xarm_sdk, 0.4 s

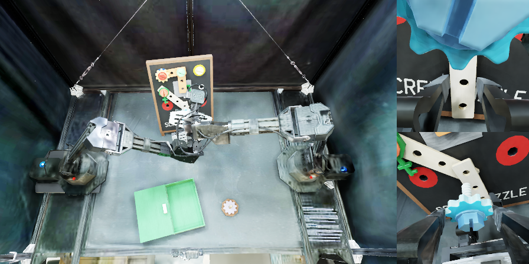R 173 21 185, 69 19 -70, -2 -96 -28, 53. L 209 17 86, 90 11 -43, 17 -98 11, 30. Camera -286 -20 962, 44 -1 -90, -1 -100 0
right.set_servo_cartesian([173.0, 20.7, 184.9, -158.2, -41.1, -15.7])
right.set_gripper_position(762)
left.set_servo_cartesian([208.7, 16.8, 85.9, 165.3, -63.8, 23.1])
left.set_gripper_position(427)

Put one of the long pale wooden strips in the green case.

right.set_servo_cartesian([165.5, 21.4, 188.1, -158.6, -40.8, -14.6])
right.set_gripper_position(170)
left.set_servo_cartesian([206.3, 18.2, 87.4, 165.4, -63.6, 22.8])
left.set_gripper_position(0)
